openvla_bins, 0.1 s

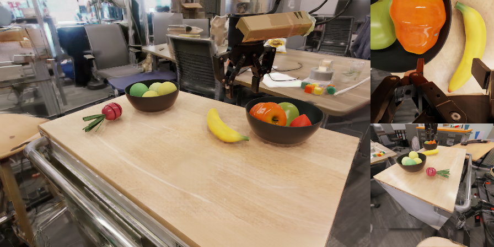R 135 -75 532, 7 85 52, -94 23 -24, 64. Camera 292, -3 -88 -47

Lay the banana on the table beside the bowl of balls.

124 128 130 127 129 130 186
